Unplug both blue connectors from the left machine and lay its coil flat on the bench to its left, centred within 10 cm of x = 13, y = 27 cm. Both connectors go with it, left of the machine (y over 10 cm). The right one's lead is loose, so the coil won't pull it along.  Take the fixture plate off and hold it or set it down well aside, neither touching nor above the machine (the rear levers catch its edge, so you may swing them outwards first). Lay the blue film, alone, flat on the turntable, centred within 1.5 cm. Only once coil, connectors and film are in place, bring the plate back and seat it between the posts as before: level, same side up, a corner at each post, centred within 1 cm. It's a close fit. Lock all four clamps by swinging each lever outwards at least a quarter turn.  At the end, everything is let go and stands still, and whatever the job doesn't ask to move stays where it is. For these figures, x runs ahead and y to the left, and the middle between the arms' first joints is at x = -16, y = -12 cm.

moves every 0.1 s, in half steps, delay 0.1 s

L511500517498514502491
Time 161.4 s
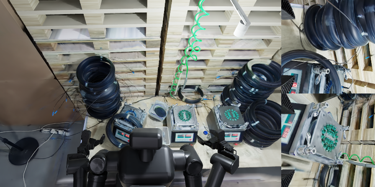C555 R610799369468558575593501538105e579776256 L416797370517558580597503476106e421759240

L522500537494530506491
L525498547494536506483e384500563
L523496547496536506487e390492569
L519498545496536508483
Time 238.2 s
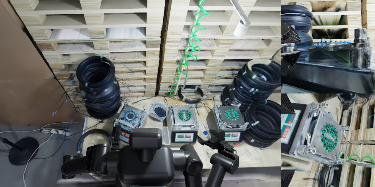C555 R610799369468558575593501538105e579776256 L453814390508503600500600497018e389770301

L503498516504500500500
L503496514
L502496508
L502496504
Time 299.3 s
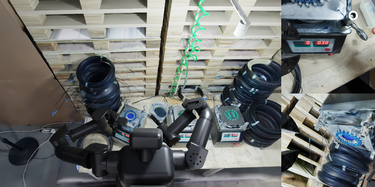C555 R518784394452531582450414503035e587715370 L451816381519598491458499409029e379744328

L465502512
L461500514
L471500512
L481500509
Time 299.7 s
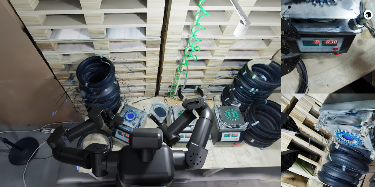C555 R518784394452531582450414503035e587715370 L445817383519598491458499409029e378742325

L483500509
L483500509
L483500509
L485498509
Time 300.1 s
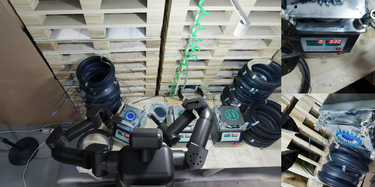C555 R518784394452531582450414503035e587715370 L443817384519598490458499409029e377741325

L485498509
L485498509
L485498509
L488500507
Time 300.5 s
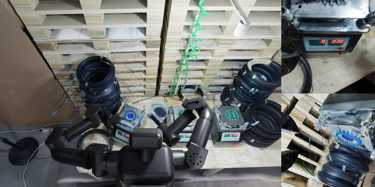C555 R518784394452531582450414503035e587715370 L441817385519598490458499409029e377741324

L492500506
L494498506
L494498504
L494498504
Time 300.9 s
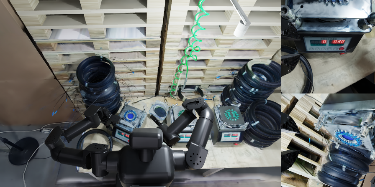C555 R518784394452531582450414503035e587715370 L440817385519598490458499409029e376740324

L494498504
L496498504
hold
hold
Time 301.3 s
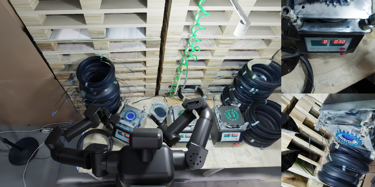C555 R518784394452531582450414503035e587715370 L440817386519598491458500409029e376740324

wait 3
L510456493
L521412485
L537420514
L545454541
L547472545
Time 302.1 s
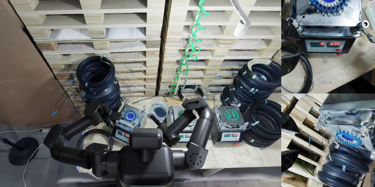C555 R518784394452531582450414503035e587715370 L445803388518598491459500409029e378739328

L545482547
L545492553
L545496555
L528498532
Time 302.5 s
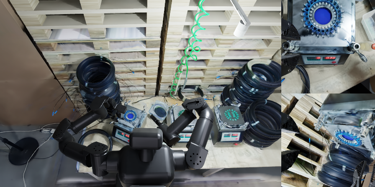C555 R518784394452531582450414503035e587715370 L453801400519598492459500409029e386744339

L528496532
L537496546e535488550
L548496557e544482559
L526496536
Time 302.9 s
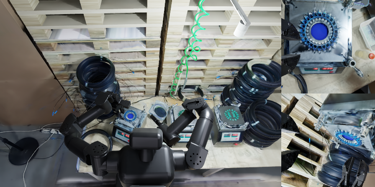C555 R518784394452531582450414503035e587715370 L460800409519598492459500409029e393744348

L530498532500500500494
L539502546498500500494
L547500555498502500495
L528500532e530478532
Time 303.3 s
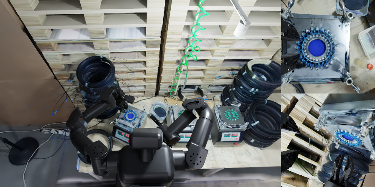C555 R518784394452531582450414503035e587715370 L466800419519598492460500408025e401743356

L528502532500502500489e530474530
L533502548500502502490
L545504553498502500492
L530502532
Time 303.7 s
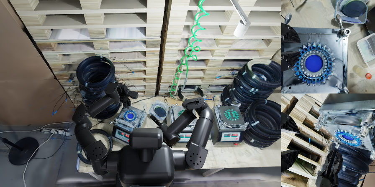C555 R518784394452531582450414503035e587715370 L472800426519598492459500409016e408740362

L528504532500500500491
L537508546500502500492
L547508553e576478535
L528504532e548476523
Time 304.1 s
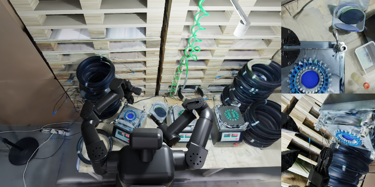C555 R518784394452531582450414503035e587715370 L479801435520598491459500409005e419739368

L511526521500500502496
L509556521
L511558515
L493558512
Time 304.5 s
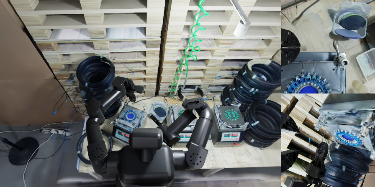C555 R518784394452531582450414503035e587715370 L482809442520598492459500409000e428738371

L477560517
L455542523
L446516527
L463500520
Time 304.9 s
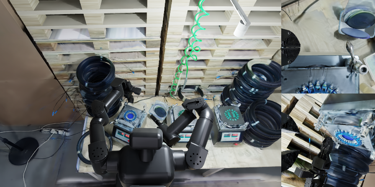C555 R518784394452531582450414503035e587715370 L474817447520598491458500409000e435740372

L469498514
L469500512
L476500507
L490498503
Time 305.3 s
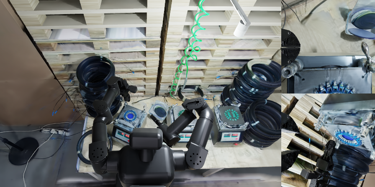C555 R518784394452531582450414503035e587715370 L468816450520598491459500409000e438738373

L529500486
L559500474504502500500
L574502463504506498500e445522485
L574504461504504498500
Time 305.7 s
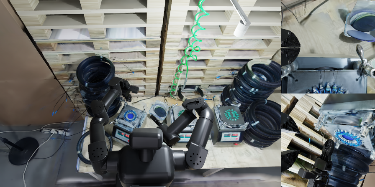C555 R518784394452531582450414503035e587715370 L475816446520598494460502408000e433740372

L574502465504502498500
L572502464504504498500
L570502466504504496500
L570502464504504496500
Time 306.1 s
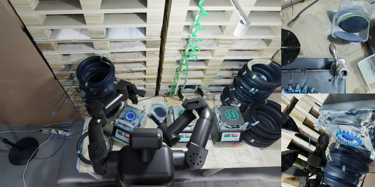C555 R518784394452531582450414503035e587715370 L488816441521598497460506409000e430743370

L568502466
L545502475
L541502477502502500500
L539506478
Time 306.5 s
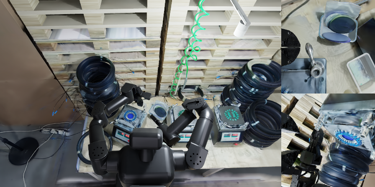C555 R518784394452531582450414503035e587715370 L498816437522597499460508409000e432744370

L546506473
L539504478
L527502484
L523504485
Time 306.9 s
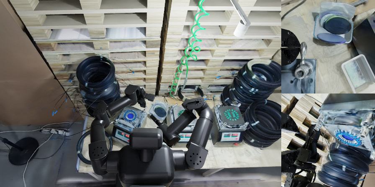C555 R518784394452531582450414503035e587715370 L504816434522598500460509409000e434745370

L521504485
L523504485
L521504485
L519504487
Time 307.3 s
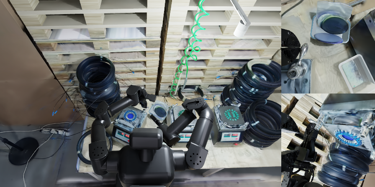C555 R518784394452531582450414503035e587715370 L507816433522598500460509409000e436746370

L517504487
L519502487
L517502487
L513504487
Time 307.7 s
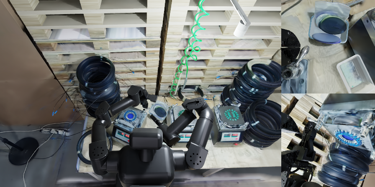C555 R518784394452531582450414503035e587715370 L509816432522598500460509409000e437746370

L509504489
L507504492
L507504492
L507504492
L505504492
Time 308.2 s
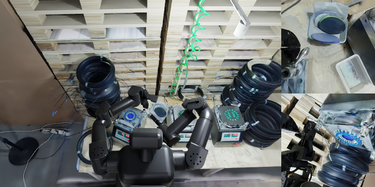C555 R518784394452531582450414503035e587715370 L510816432522598500460509409000e437746370

L504502494
L504502496
L502500496
hold
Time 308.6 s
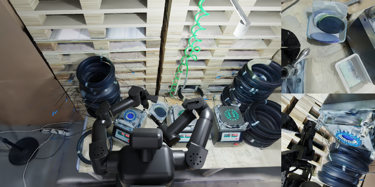C555 R518784394452531582450414503035e587715370 L510817431522598499459509409000e437746370

hold
hold
hold
L487456509
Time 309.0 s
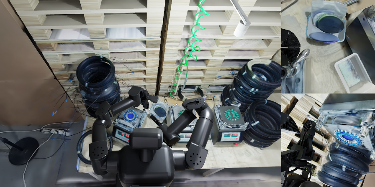C555 R518784394452531582450414503035e587715370 L510817431522598499459509409000e436745371

L473410518
L455412525504500498514
L443440518504500498511
L434462506502498500508
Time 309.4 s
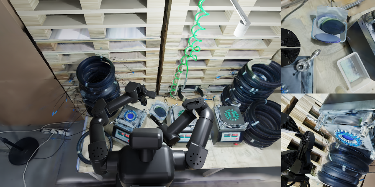C555 R518784394452531582450414503035e587715370 L501804432522598498459507409008e431740371

L462470506
L460474504502500498513
L444474501500500498513
L426470507502498500510
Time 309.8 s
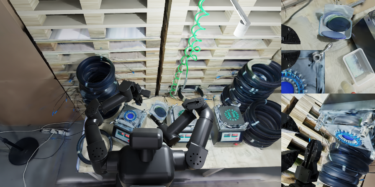C555 R518784394452531582450414503035e587715370 L491799432522597498459507409019e422739369

L456476507
L458478505502500500514
L444474501502500500513
L428470506502498500509
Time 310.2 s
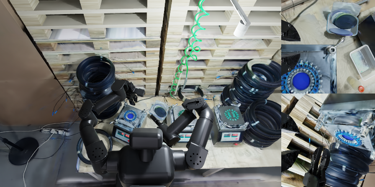C555 R518784394452531582450414503035e587715370 L480796432522598498459507409032e414737366

L454476505
L456478505502500498514
L444474501502500498514
L430472506502498500510
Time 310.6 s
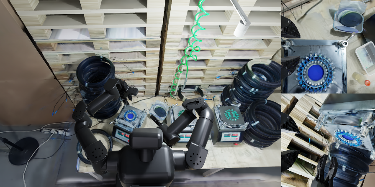C555 R518784394452531582450414503035e587715370 L471793431522597498459507409041e407735363

L454476505
L464480504504500500514e477476487
L464482504502500500513e477476487
L460482506502498502509
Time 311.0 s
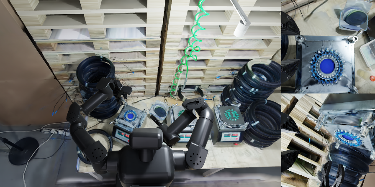C555 R518784394452531582450414503035e587715370 L460789431522597498458508409056e400732360

L470486504
L476490503
L482490503
L484488505
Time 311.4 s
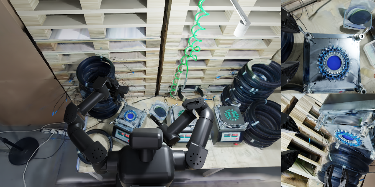C555 R518784394452531582450414503035e587715370 L455788431522598498459507409059e398730358

L486488505
L486488505e492482496
L486490505e492480496
L484490507
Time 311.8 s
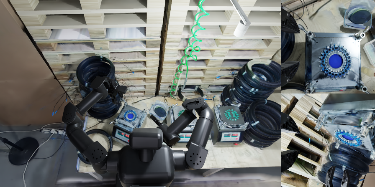C555 R518784394452531582450414503035e587715370 L453786431522597498459508409059e397729357

L490494505
L494496504
L496496504
L496496504
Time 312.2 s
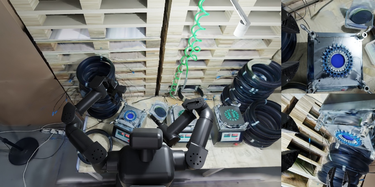C555 R518784394452531582450414503035e587715370 L452786431522598498459508409059e396728357

L496496504
L496496504
L498496504
hold
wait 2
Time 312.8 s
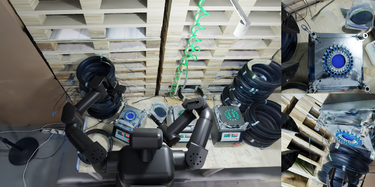C555 R518784394452531582450414503035e587715370 L451785432522598499459508409059e396728357

hold
hold
hold
hold
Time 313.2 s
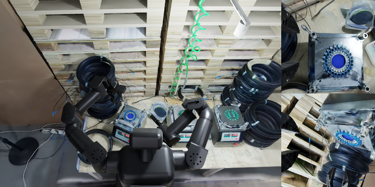C555 R518784394452531582450414503035e587715370 L451785432522598499459508409059e396728357

hold
hold
hold
hold
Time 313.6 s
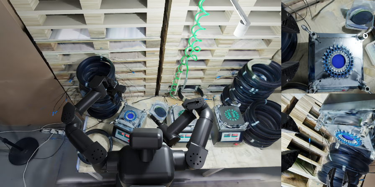C555 R518784394452531582450414503035e587715370 L451785432522598499459508409059e396728357

hold
hold
hold
hold
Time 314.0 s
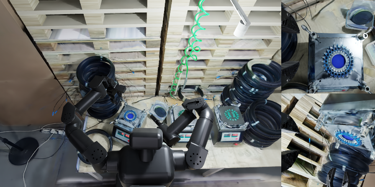C555 R518784394452531582450414503035e587715370 L451785432522598499459508409059e396728357

done
